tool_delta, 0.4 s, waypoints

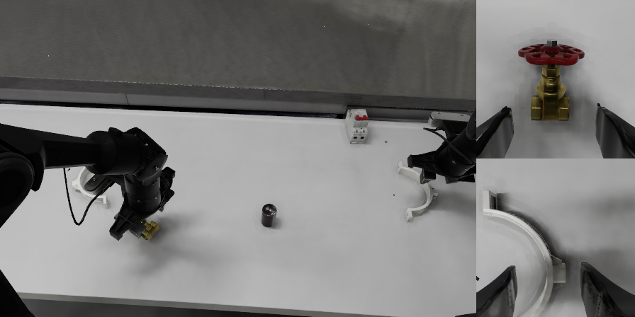R 419 659 512, 4 96 27, 99 -1 -11, 45. L -179 663 413, -15 98 10, 52 0 85, 63. Camera 716, 0 76 65, 100 0 0

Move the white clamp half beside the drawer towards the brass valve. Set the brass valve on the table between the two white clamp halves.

R489501535501499502501 L493498534500500500499
